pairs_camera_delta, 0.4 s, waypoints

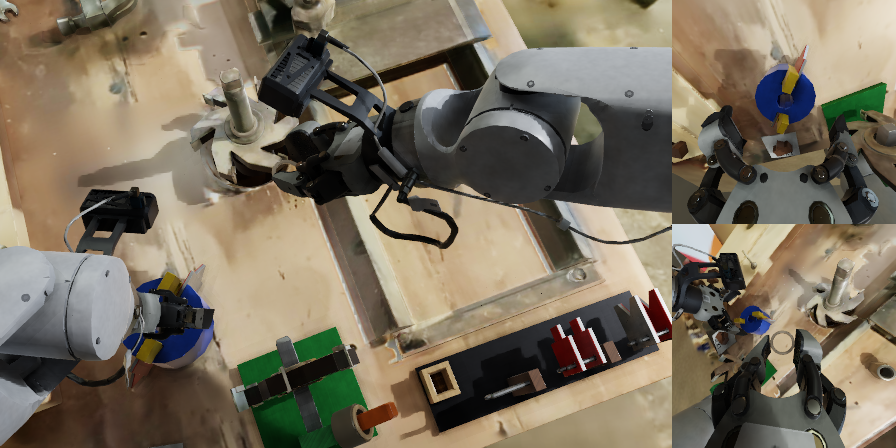R -46 -55 633, -77 8 64, 39 -73 56, 32. L -205 100 701, 1 17 99, 100 5 -2, 119. Camera 798, 0 -32 -95

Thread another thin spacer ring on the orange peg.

R: position x=+32 y=+44 z=-7 rotation rx=-2.9 ry=-7.4 rz=+0.3 grip=-5 | L: position x=+0 y=+0 z=+0 rotation rx=+0.0 ry=+0.0 rz=+0.0 grip=+1
